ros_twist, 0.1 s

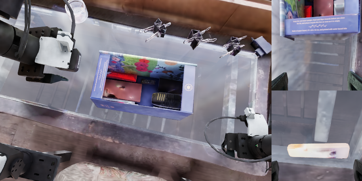R 186 -330 24, -4 1 -100, 13 -99 -1, 92. L 273 199 201, 18 -41 -90, -98 -8 -16, 71. Camera 124 4 625, 28 3 -96, 21 -98 3

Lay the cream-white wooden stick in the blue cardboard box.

right_twist: {linear: {x: 0.003, y: 0.000, z: -0.013}, angular: {x: 0.01, y: -0.03, z: 0.00}}
right_gripper: {position: 0.093}
left_twist: {linear: {x: 0.000, y: 0.000, z: 0.000}, angular: {x: 0.00, y: 0.00, z: 0.00}}
left_gripper: {position: 0.071}
